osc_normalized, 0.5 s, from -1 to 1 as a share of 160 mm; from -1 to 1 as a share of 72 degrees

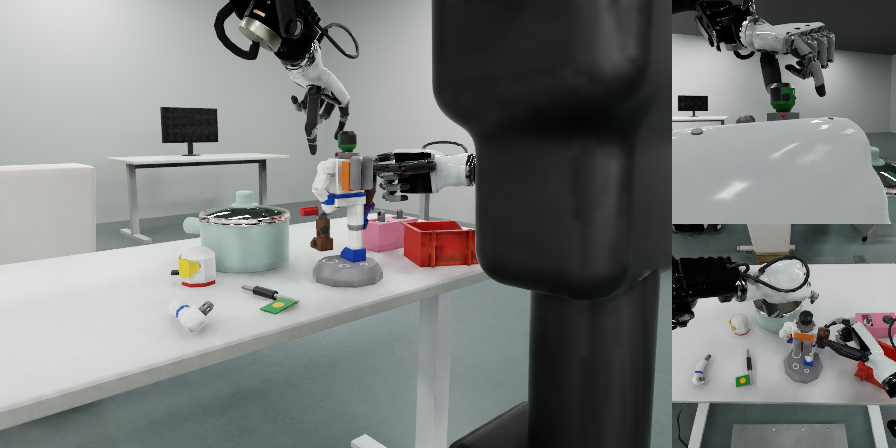R 377 -68 189, 22 92 34, 97 -23 0, 25, tips -67 133 179, -67 174 195, -65 125 142, -84 131 131, -103 137 119. L 417 -5 232, 9 -26 -96, 31 -91 28, 67, tips 37 97 195, 38 194 208, 45 124 155, 66 127 146, 87 134 139. Camera -271 556 254, 75 -64 -18, -65 -76 0

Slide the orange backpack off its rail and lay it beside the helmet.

[0.000, 0.000, 0.000, 0.000, 0.000, 0.000, 1.00, 0.000, 0.000, 0.000, 0.000, 0.000, 0.000, 0.000, 0.000, 0.000, 0.000, 0.000, 0.000, 0.000, 0.000, 0.000, -0.398, -0.060, -0.028, 0.207, -0.187, -0.339, -0.37, 0.000, 0.000, 0.000, 0.000, 0.000, 0.000, 0.000, 0.000, 0.000, 0.000, 0.000, 0.000, 0.000, 0.000, 0.000]
